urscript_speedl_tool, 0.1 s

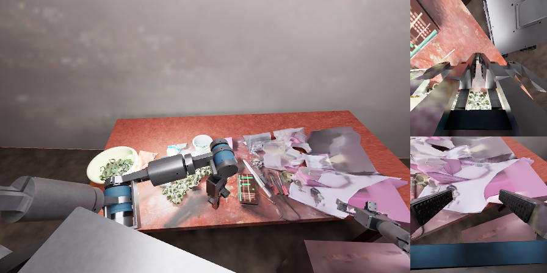R 598 751 395, 25 68 69, 94 -1 -33, 92. L 47 779 407, 1 100 0, -61 1 -79, 9. Base. Head 21 43. Camera 855, 0 68 73, 100 0 0

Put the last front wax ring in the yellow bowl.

speedl(in_tool([0.000, 0.000, 0.000, 0.00, 0.00, 0.00]), a=5) # right
rq_move(4) # right
speedl(in_tool([-0.161, 0.051, -0.161, -0.03, -0.02, -0.04]), a=5) # left
rq_move(248) # left
set_base([0.000, 0.000, 0.00])
set_head([0.00, 0.00])
